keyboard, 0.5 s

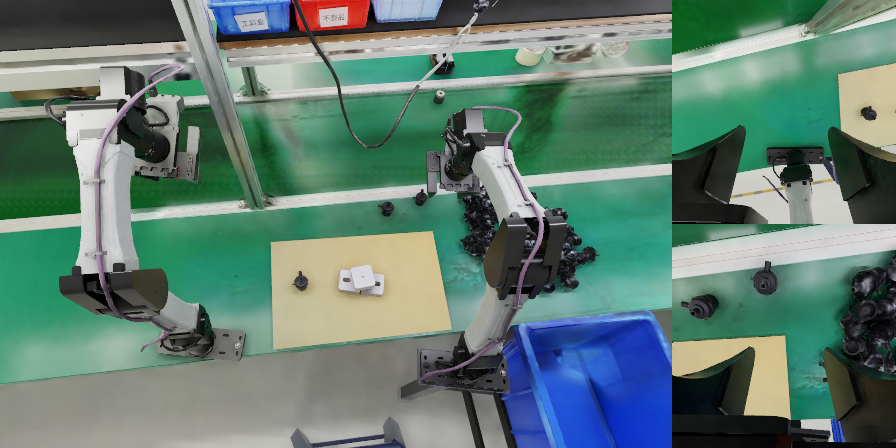R 296 821 534, -2 94 34, 100 2 0, 72. L -315 648 456, 7 90 43, 99 -3 -10, 87. Camera 947, 2 88 47, 100 -2 0

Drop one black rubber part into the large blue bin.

R> a16 f26 w24 q2
